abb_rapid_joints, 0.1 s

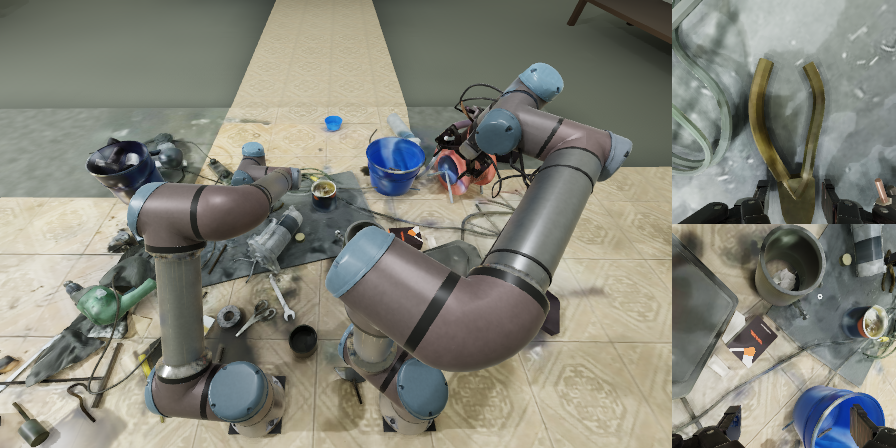R joints 50 -94 87 -89 -67 4, 523 -335 416, 33 22 -92, 60 70 39, 87. L joints 85 -51 82 -116 -86 -141, 690 292 29, -9 8 -99, -70 -72 0, 45. Camera -124 -8 948, 63 -1 -77, -1 -100 0
T_ROB_R: MoveAbsJ [50.0,-94.3,86.5,-88.5,-67.0,3.8], vmax, fine, tool0;
T_ROB_R: g_MoveTo 87.1;
T_ROB_L: MoveAbsJ [84.7,-51.1,81.9,-115.8,-86.3,-140.8], vmax, fine, tool0;
T_ROB_L: g_MoveTo 45.3;

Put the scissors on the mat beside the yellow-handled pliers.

T_ROB_L: MoveAbsJ [84.6,-52.1,81.7,-114.4,-86.2,-140.9], vmax, fine, tool0;
T_ROB_L: g_MoveTo 44.9;
